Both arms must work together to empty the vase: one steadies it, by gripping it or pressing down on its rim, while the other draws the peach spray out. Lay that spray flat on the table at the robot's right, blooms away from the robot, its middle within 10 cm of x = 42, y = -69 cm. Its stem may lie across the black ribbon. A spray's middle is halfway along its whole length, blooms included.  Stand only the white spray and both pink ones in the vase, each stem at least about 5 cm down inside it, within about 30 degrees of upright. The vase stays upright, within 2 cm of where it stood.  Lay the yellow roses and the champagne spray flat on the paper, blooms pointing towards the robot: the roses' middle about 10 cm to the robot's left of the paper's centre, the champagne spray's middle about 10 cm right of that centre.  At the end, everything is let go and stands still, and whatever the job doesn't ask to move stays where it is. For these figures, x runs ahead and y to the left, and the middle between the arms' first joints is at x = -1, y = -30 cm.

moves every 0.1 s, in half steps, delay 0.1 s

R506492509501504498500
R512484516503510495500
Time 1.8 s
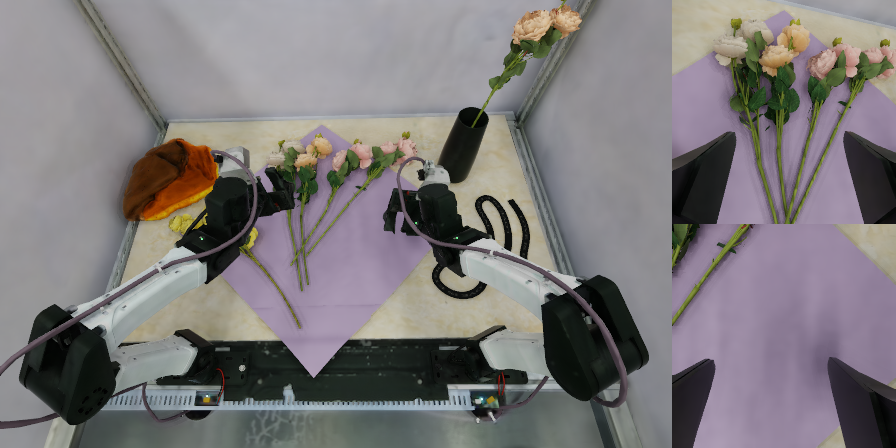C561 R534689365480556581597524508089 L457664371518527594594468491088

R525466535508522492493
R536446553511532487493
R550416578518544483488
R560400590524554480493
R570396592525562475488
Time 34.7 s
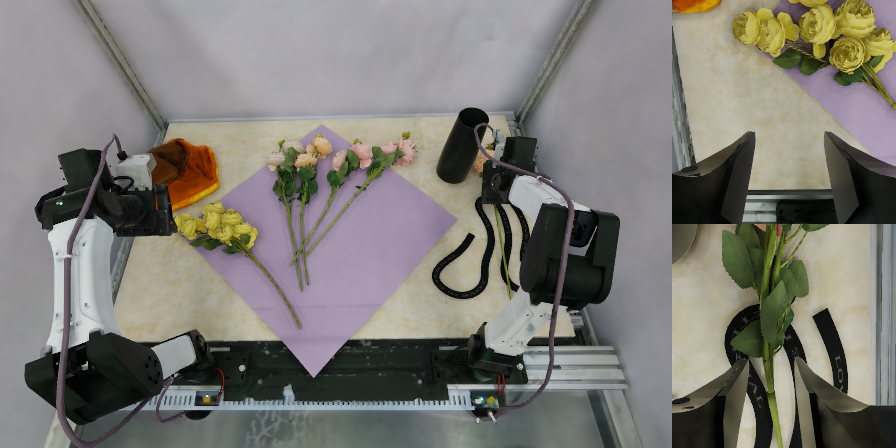C561 R598698383523578558597481487035 L398665345501583556600499500056

R500494502
R500494502
R500494502
hold
hold
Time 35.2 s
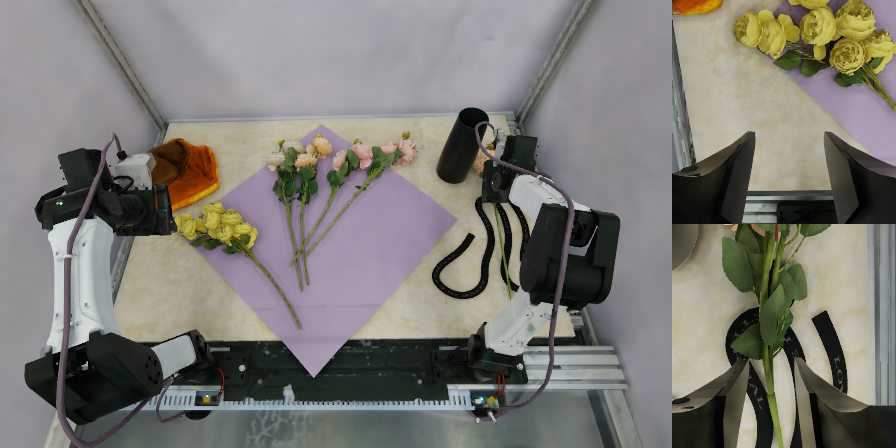C561 R598697384523577559597481486035 L398664345501583556600499500056

R499504494
R499504494
R499502496
hold
hold
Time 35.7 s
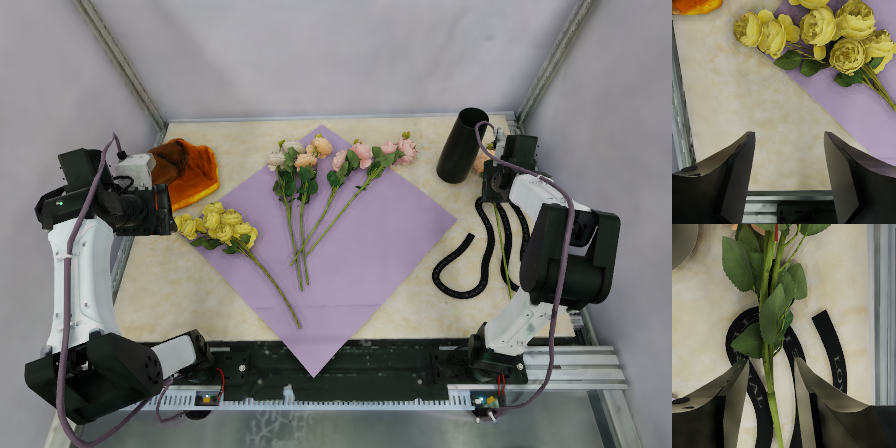C561 R598697383523578558597481486035 L398664345501583556600499500056

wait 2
R495486489
R490474478
R485454463
R480434453
R468436454502502501500
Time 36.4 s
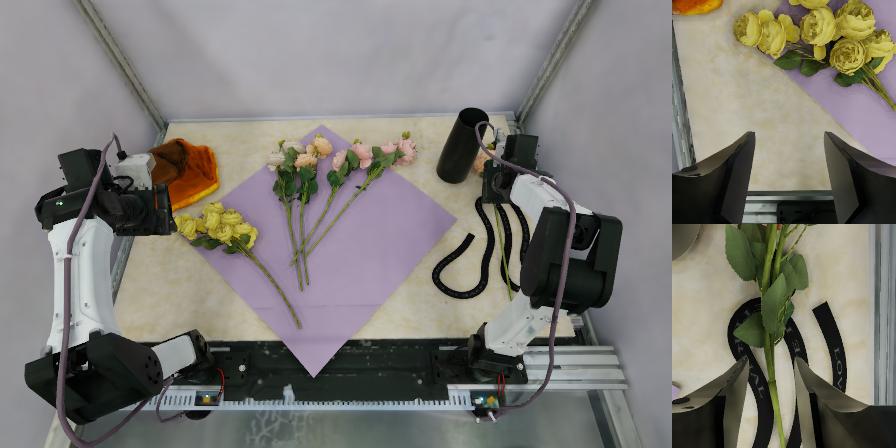C561 R597693381522578558597482487035 L398664345501583556600499500056

R458454457497504505500
R431484470491510513500
R408500480484516520500
R380500497484524527500
R363502511483530531500
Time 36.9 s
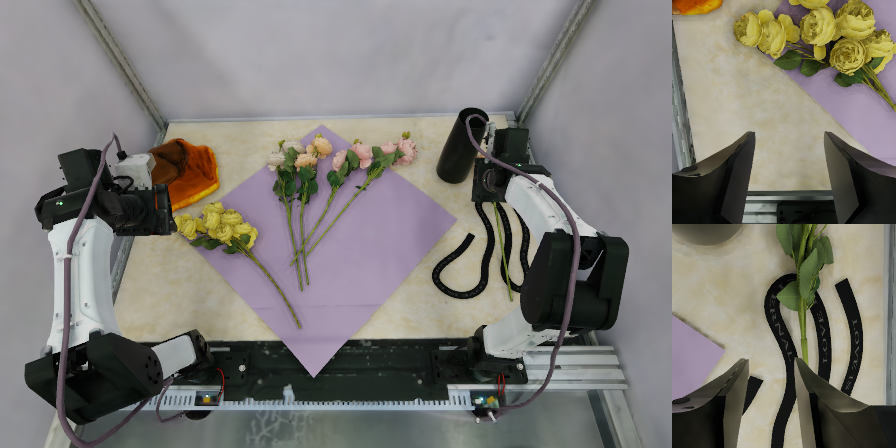C561 R582685378518580557598488485035 L398664345501583556600499500056

R351516514479534532500
R349528507475538533500
R351528504475542531500
R353522506474544529500
R352518508476544527500
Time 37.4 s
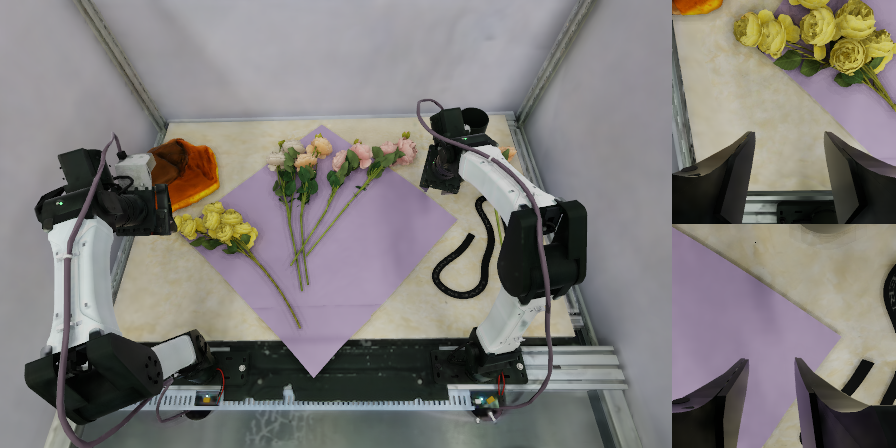C561 R550687384508589546596506472035 L398664345501583556600499500056

R352520508477544522500
R357522505476542518500
R363524503475540516500
R385522500478536512500
R405522493480534509500
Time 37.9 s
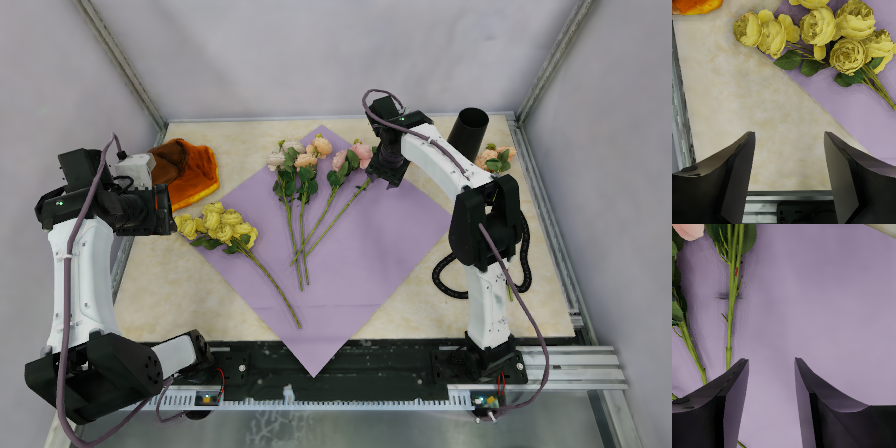C561 R518689390503593537587516454035 L398664345501583556600499500056

R436520485481528505500
R457516484482522502500
R484514483485516499500
R500514482487510497500
R509514479489506497500
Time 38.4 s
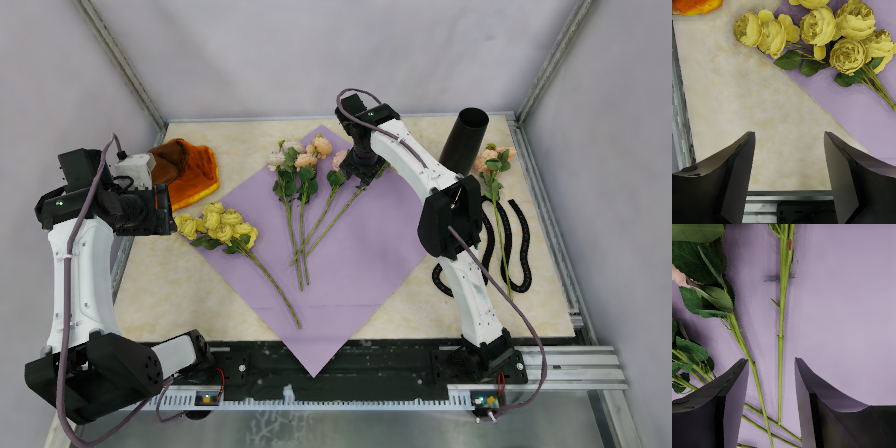C561 R507690391503595532580517443035 L398664345501583556600499500056

R508512484491502496500
R505512488493502498500
R505512488493500498500
R506510490493500498500
R504510491495500497500
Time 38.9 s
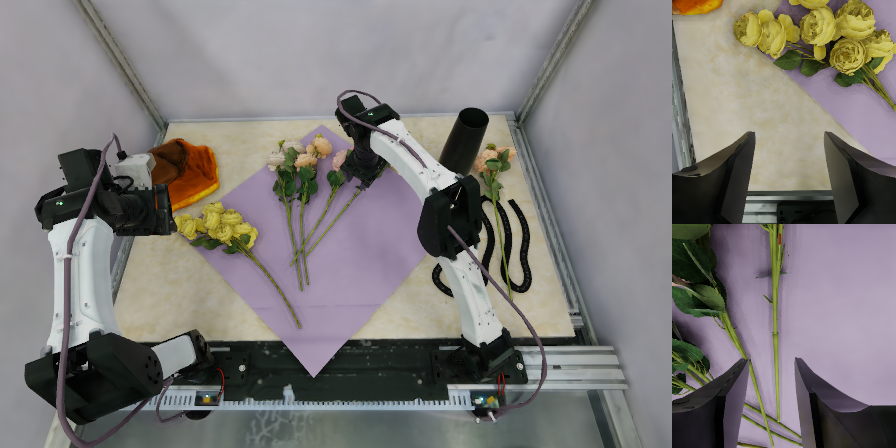C561 R508691390504595530580515442035 L398664345501583556600499500056

R502508493
R501506498
R500504500
hold
hold
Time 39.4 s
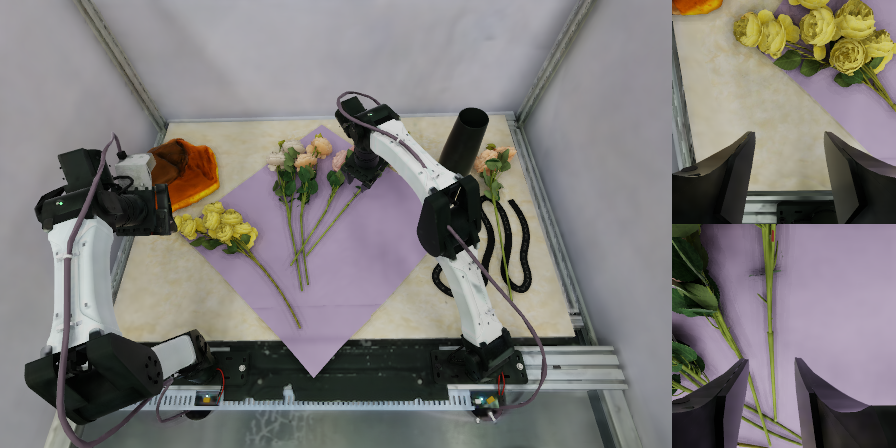C561 R508691389505596529580513441035 L398664345501583556600499500056

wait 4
R499510504
R498522509
R499548519500502500500
R497572528
R499584531
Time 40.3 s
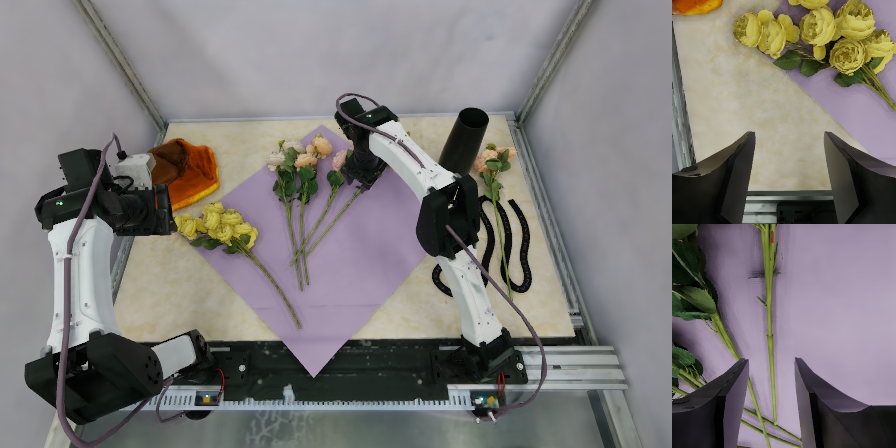C561 R508695390506596528580512441035 L398664345501583556600499500056

R499582531500504502500
R499562529
R499544531507502504500
R503526528507502504500
R505516521505502503500
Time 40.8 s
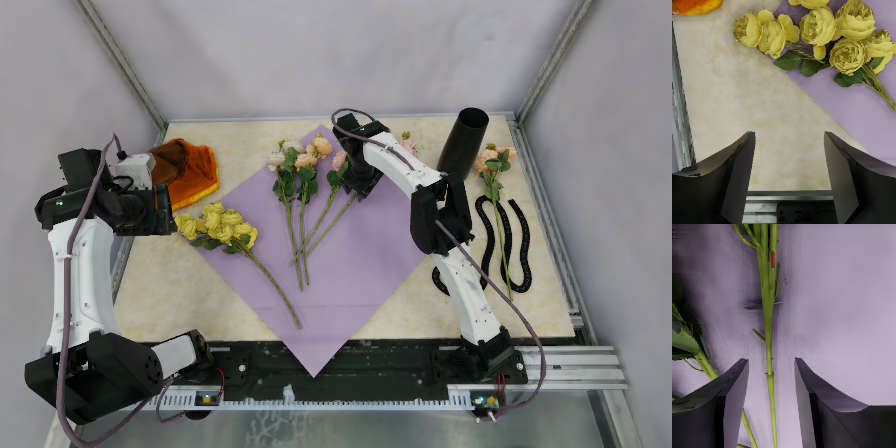C561 R507707392506596527580511441035 L398664345501583556600499500056

R504510517
R505508513
R505506513
R505502513
R505502513
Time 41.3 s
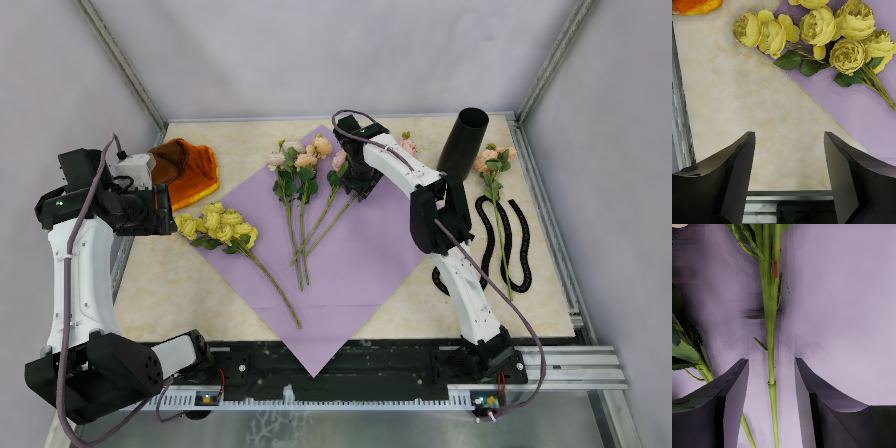C561 R507708393506596527579512440035 L398664345501583556600499500056

R504502507
hold
hold
R499504496
R499502496
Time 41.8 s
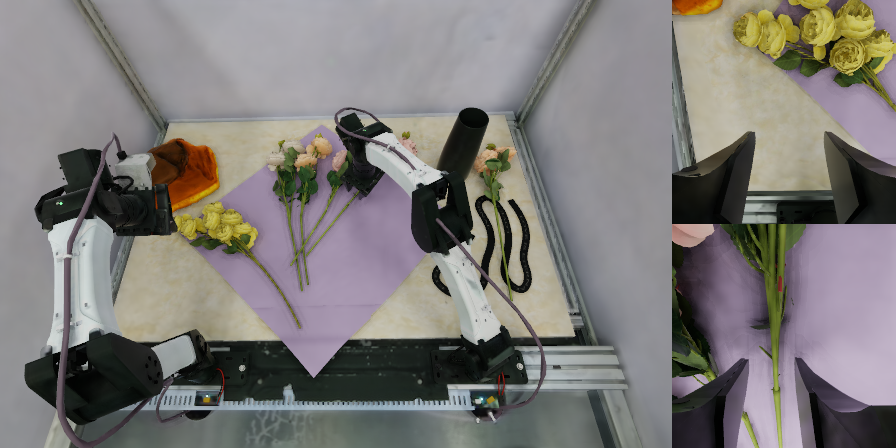C561 R508708395505596529579513440035 L398664345501583556600499500056

R499502496
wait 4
R501500498500500500464
R501500498500500500464
R501500498500500500478
hold
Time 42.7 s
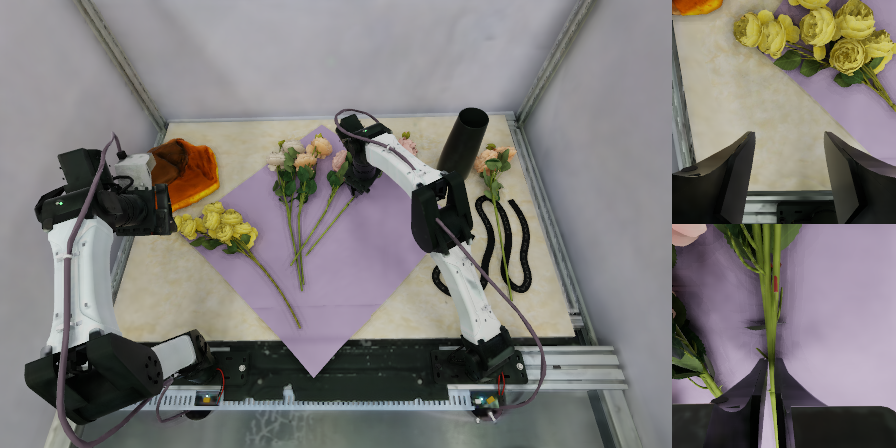C561 R508709394506596528579513440004 L398664345501583556600499500056

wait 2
R499480496
R499464494
R499432486
R500400482
R500380482
R499370486509500502497
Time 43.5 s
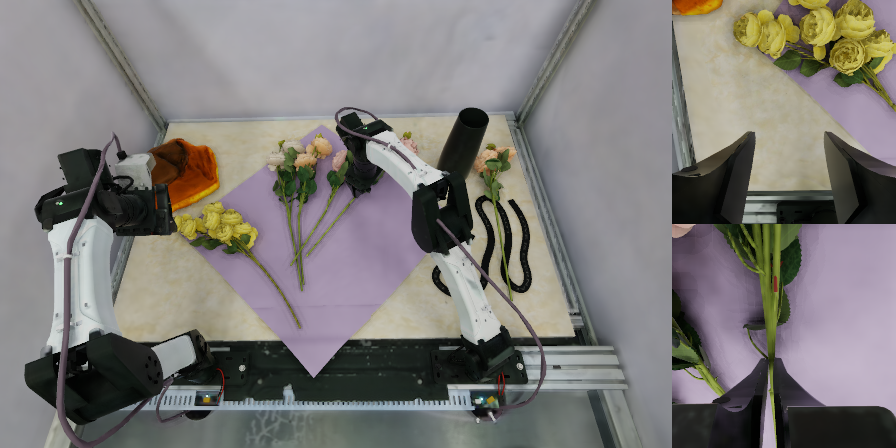C561 R508703393506596526579512440004 L398664345501583556600499500056

R515370486516494500497
R533370485522490497497
R556346501536484495497
R572326517550480494497
R582320531562476491497
